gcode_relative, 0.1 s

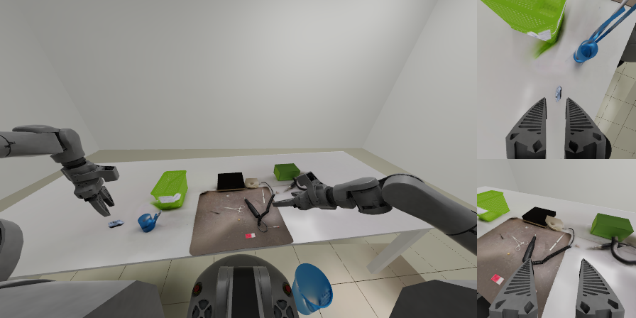R 344 -200 114, 61 36 -71, 51 -86 0, 118. L 291 615 107, 0 0 -100, -90 -43 0, 50. Base. Camera -122 25 609, 87 0 -50, 0 -100 0

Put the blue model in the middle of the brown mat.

T2 G91 G1 X0.6 Y0.0 Z-6.1 A0.0 B-0.1 C-0.5 S49.2
